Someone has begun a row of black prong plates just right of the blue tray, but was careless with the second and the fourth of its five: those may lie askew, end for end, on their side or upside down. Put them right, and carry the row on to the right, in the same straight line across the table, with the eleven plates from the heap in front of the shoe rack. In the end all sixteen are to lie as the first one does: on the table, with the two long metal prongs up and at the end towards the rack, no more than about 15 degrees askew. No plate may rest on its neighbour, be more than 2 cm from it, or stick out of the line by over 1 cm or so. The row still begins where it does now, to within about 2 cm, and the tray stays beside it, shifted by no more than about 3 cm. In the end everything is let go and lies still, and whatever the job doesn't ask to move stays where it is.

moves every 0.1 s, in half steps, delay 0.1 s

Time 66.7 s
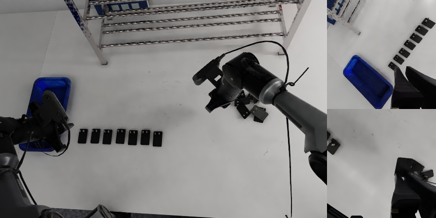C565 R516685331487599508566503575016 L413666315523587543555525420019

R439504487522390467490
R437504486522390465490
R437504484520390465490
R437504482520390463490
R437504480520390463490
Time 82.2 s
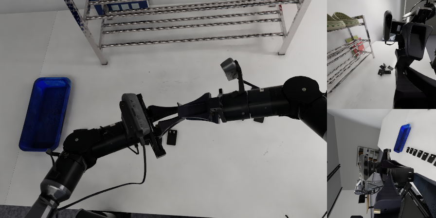C565 R492630303402518499517595527050 L496636306590521539537510408014

L500500498500500500495
L500500498500500500504
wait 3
R500502500500500500514
R500502500500500500514
R500500500500500500509
hold
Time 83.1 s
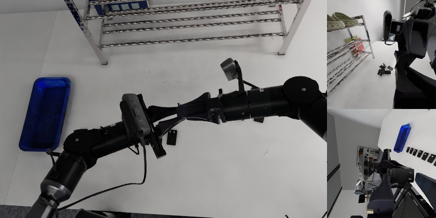C565 R492630303402518499517595527063 L496636306590521538537510408014

hold
hold
R512498499 L482496495
R524496501 L467492490
R536506498500498494500 L466528474495510516500
R544520499499496488500 L474566459490520535500
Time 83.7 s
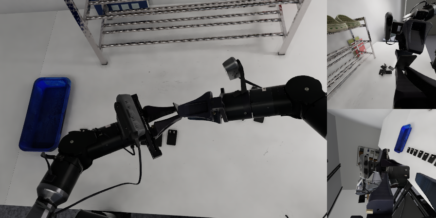C565 R494628303401517499516595528063 L493635305590521539537512408014

R546556499498494470500 L481616449487532559500
R546584499498494458500 L483646449488538575500
R550602503499494446500 L473660455493544587500
R553610511503494442500 L464662462497550592500
R559612521502496438500 L447650483509552596500
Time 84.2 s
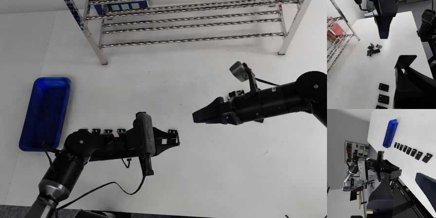C565 R503642303410542495539587531063 L489663293575565513501518402014

R566612526504498438500 L438636498519556595500
R574604534506500438500 L435614518529558590500
R580598539508502437500 L438594534537562584500
R587588547510504437500 L451572553542566578500
R591582551513506439500 L464556566548570573500
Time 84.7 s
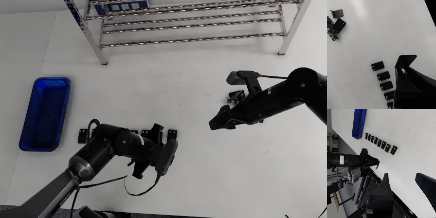C565 R516662307435576495569562537063 L476688293526597506448519417014

R595572557515506439500 L490536579552576565500
R600564562519506439500 L509524586555580559500
R600550566521506441500 L541512584555584551500
R600540568523506443500 L563504581557586547500
R590528565521506451500 L586496565554586539500
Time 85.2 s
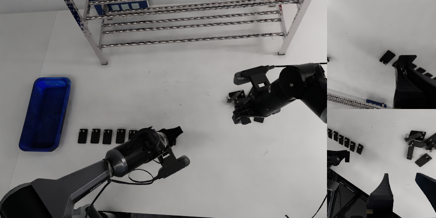C565 R535674317470595505588525540063 L477694308497593536406510467015

R582520561520506457500 L601492554552586533500
R553512543514504471500 L574494536533556520500
R528508526509504485500 L543496522519530509500
R513506517506504494500 L517498511506510504500
R507504514 L506500508
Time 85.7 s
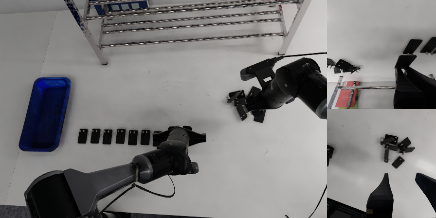C565 R544677324487598513591506541063 L490692314503584555400500504015

R505504512 L506502508
R505506510 L506502506
R504504508 L504500506
R502502506 L502500504
hold
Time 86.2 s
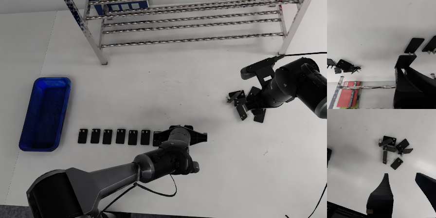C565 R545677325489598514591505540063 L490693315503583555400500505015

hold
hold
hold
R504516504494526502469 L502522502
R508530508490552503469 L504546502502500498500
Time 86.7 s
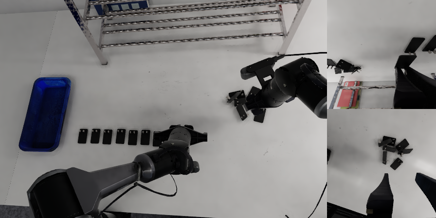C565 R545678325489598514593505537050 L490693315502583555400498506015

R513540509488574505483 L504554500
R517544511488582503500 L502554496
R517544511488584503500 L498544492
R519544509488584501500 L494536492
R514528507494556500500 L494524492
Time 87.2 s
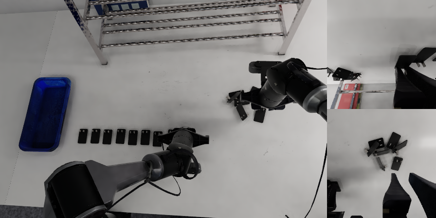C565 R547687328495599509598506483033 L492702316504582557400500506015

R510512503498530500500 L494514492
R506502502500510500500 L494508492
R506500500 L494508492
R506500500 L494508492
R504500500 L494508492
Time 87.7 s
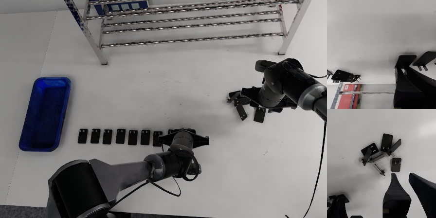C565 R548689328496600509595506471033 L492703316504582557400500506015

R504500500 L494506494
L496504496
hold
hold
hold
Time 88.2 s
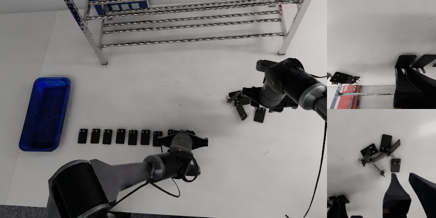C565 R549689328497600509595506470033 L491704315503583556400500506015

hold
R509512512500500500494 L500500500498500500514
R515524525502500498494 L500500500498500500513
R512542527 L500490502500500500507
R503554524 L500478506
R497554516 L500460506
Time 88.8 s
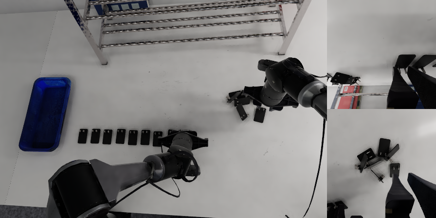C565 R551694332498599510595505469028 L491704315503583555400499507026

R498550508 L501442510504496498500
R498542502 L498424508502496498500
R498534500 L496416504
R500522500 L498438500
R500512498 L496464500
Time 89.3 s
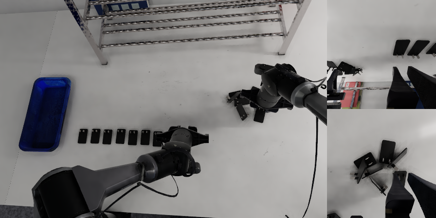C565 R550701333497599510595506470028 L492694315504583555400500506026

R500508496 L498482502
R500506496 L500484504
R500506496 L500484504
R500506496 L500484504
R500506496 L500488504
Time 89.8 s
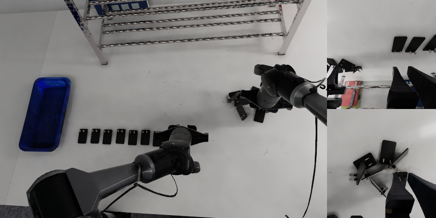C565 R550702333497599510595506470028 L491692315503583555400500506026

R500504498 L500492502
hold
hold
hold
hold
R500500500500500502481 L478504503493466480500
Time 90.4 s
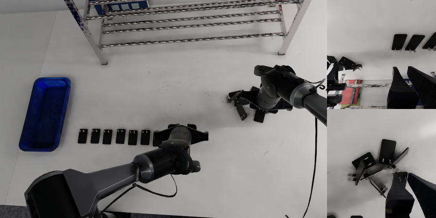C565 R550703333498599510595505470028 L491690315503583556400500505026

R500500500500500502481 L454508507484432463500
R500500500500500500492 L440510507481404447500
R500500500500500500494 L434512504479394443500
R500488500500500502494 L438514500479392443500
R500478500500500500494 L442514495481392443500
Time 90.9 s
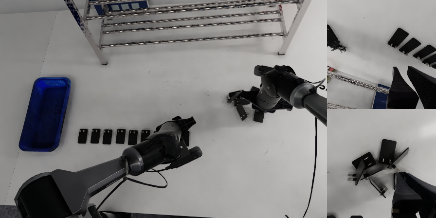C565 R550703333497599510595505470015 L481690317500588547418527449026

R498462500 L446514493483390445500
R496446502 L448514493483388445500
R470438500502496502490 L452514493483388445500
R446440495502492502490 L454512493485388445500
R417452487502488502504 L459512492485388445500
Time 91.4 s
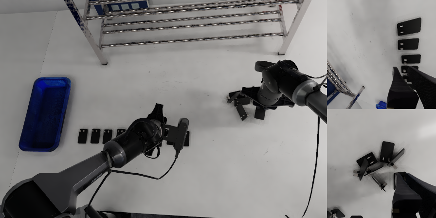C565 R548696333498599510596505472015 L470692316500593537491537407026

R401464482500488502500 L464510494487388447500
R394474476500488502500 L466510496489388447500
R394484472500488502490 L468508498489386447500
R396490464500488500490 L468508500489386447500
R398492460500488500504 L470506502489386449500
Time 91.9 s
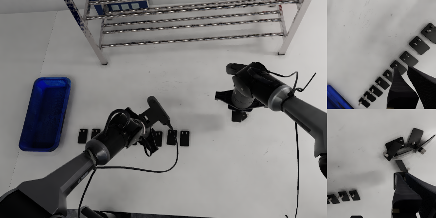C565 R529692329495599511598507482015 L463692316506595532563521425026

R399492456500488500500 L470506504489386449500
R403492453500488500500 L470504506489384449500
R411496453500488498500 L468504506491384448500
R419500453500488498500 L468502508491384448500
R436510460500492498500 L466500508491384450500
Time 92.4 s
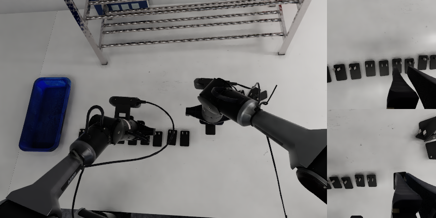C565 R506692319494599510600507493015 L455693316513594532599485503026

R448518465500494496500 L465500510491384450500
R467526478 L463500510491384448500
R479530489498498496500 L461500510491386448500
R490528497 L459498510493386448500
R494526500 L457498512493386448500
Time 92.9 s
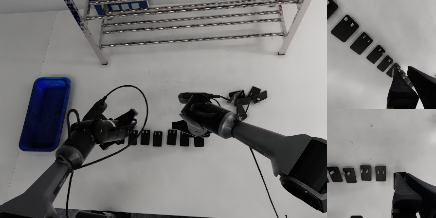C565 R500699313497600507600503496015 L448692318517591538557460572026

R494520502500500500500 L455498511493386448500
R496518500 L453498511493386446500
R498516498 L448498509495386446500
R498514498500500498500 L446498509495386446500
R498510498 L444498507497386444500
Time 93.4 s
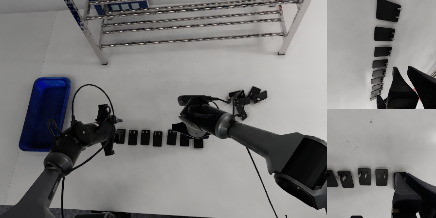C565 R500702313497600507600503497015 L439691320516587546474459587026

R498504498 L442498505497386444500
L440498501499386442500
L438498500501386442500
L436498496503388442500
L434498494503388442500
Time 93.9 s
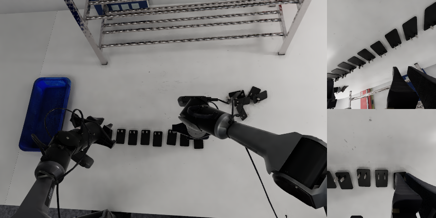C565 R500703313497600507600503497015 L428689320510582556409484539026

L454502493502424460500
L474504493501458478500
L488506495500484494500
L492508494500492498500
L492508494498492498500
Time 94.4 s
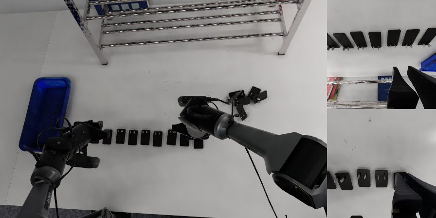C565 R500703313498600507600503496015 L423688320506580559400501509026

L492508494498494500500
L494506496
L496506496
L498504498
hold
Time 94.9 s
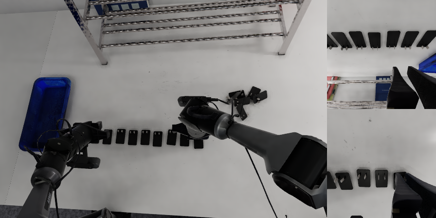C565 R500703313498600507600502496015 L423689320505580559400501506026

hold
hold
hold
hold
R500500502500500500514
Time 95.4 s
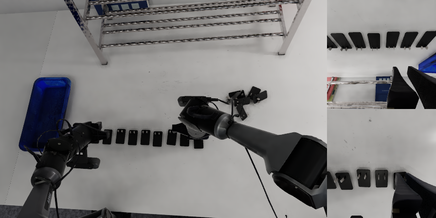C565 R500703313498600507600503496015 L422689320504581559400501507026

R500500500500500500513
R500500500500500500507
hold
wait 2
R500484500
R500470502502500504500
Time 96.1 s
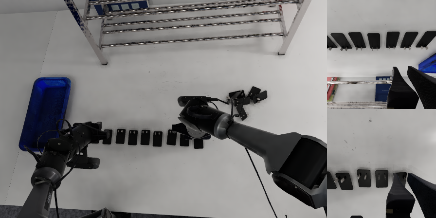C565 R500703313498600507600503496027 L422689320504581559400501507026

R504444504504500506500
R510422505505498510500
R550426525495486514500
R585440545485474519500
R616464560480466527500
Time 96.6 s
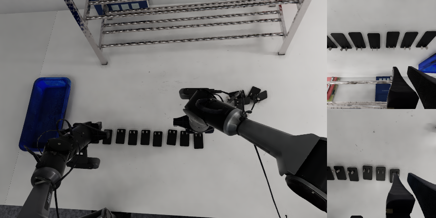C565 R504691318490599508599510502027 L422689320504581559400501507026

R629484557478462531500
R629496553486460539500
R627498549495458544500
R613498544504464544500
R598494538510468541500
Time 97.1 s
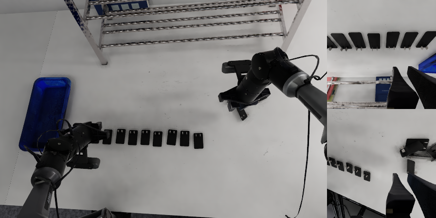C565 R532689331465593493590536524027 L422689320504581559400501507026

R557492521508480528500
R522492505505488516500
R500498494500496508500
R493500490498498506500
R493498490
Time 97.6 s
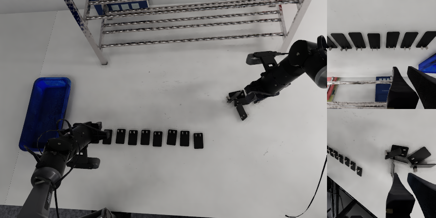C565 R540688335456589494584544532027 L422689320504581559400501507026

R494498492
R496496496
R498496498
R500496498
hold
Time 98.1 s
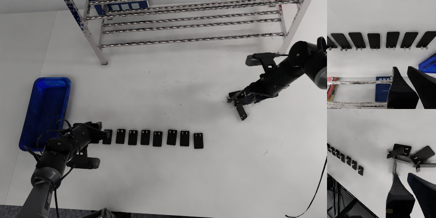C565 R539688334454588493583546533027 L422689320504581559400501507026

hold
hold
hold
R488516501494496500494
R478530499490494499494
R468544498488496499500
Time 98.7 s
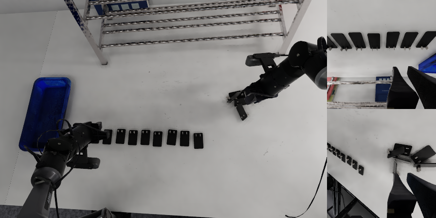C565 R539690334454588491582546532021 L422689320504581559400501507026

R462552496486498499500
R466548496490500499500
R474542501494502498500
R484534507
R490532509
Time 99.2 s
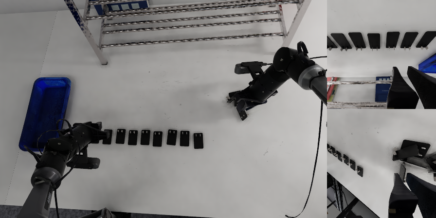C565 R533698331455588483582548531021 L422689320504581559400501507026

R494522506
R496516504
R496512502
R496510500
R496510500
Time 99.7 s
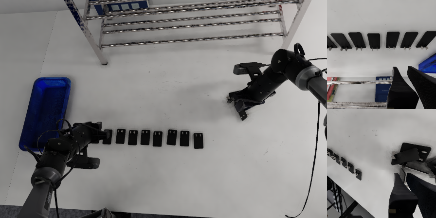C565 R533700332455588485583548530021 L422689320504581559400501507026

R498510500
R498508500
R498506500
hold
hold
hold
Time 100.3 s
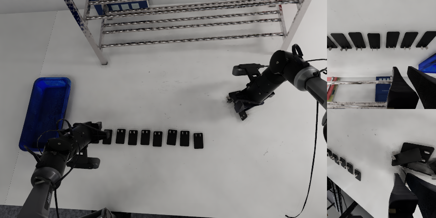C565 R533701332455588484583548530021 L422689320504581559400501507026

hold
R500500500500502500479 L534498496497530512500
R500500500500502500479 L566496494493560526500
R500498500500500500493 L587494487492584539500
L591492481492592543500
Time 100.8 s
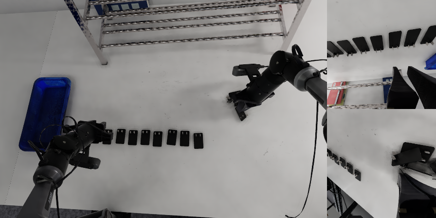C565 R533701332455588484583548530002 L430689320509583555405490531026

R500482502504500500500 L583490475495594548500
R500464504506500502500 L575486472497594550500
R482436507504516508499 L563484472501592554500
R466414508499530512499 L555480473503590556500
R430410508479558519499 L547474477509588560500
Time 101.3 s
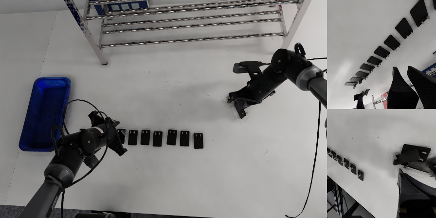C565 R532696333453587488583549527002 L444687315513588545445468577026

R402414510463578526499 L539468484512588561500
R388420506448588531499 L534460492518584563500
R384424505440590531499 L532452498524582563500
R386424502432586532499 L532440504530580564500
R388426498426584532499 L535430512536578564500
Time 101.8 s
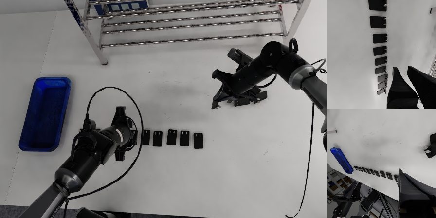C565 R510680336433574496568559458002 L453679314503586551523449583026

R391428492420578531499 L541414518544574564500
R393426490416574531499 L547402521552572561500
R395422486412568531499 L557386519559566557500
R399418484408564529499 L565374516563562552500
R405418479405558527499 L561376509560552541500
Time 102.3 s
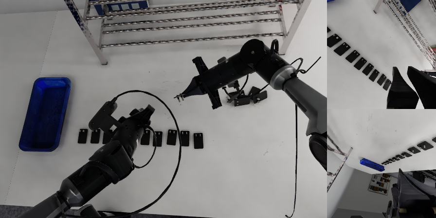C565 R488667333418557496522525406002 L466660319506564577578449536026

R411418477405552527499 L554384503556542531500
R441442485437534520499 L530424500535524518500
R472468496467516510499 L510456499519510509500
R490484501490504505499 L496480498508502504500
R498492506 L492488498
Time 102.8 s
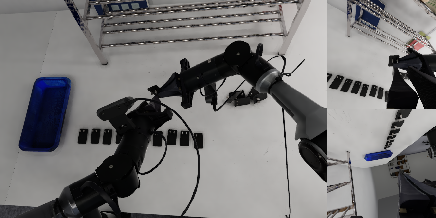C565 R477658330412547495498486401002 L474646320515547587588454510026

R500492504 L492490498
R500492504 L492490498
R500492504 L492494498
R502494502 L494496498
hold
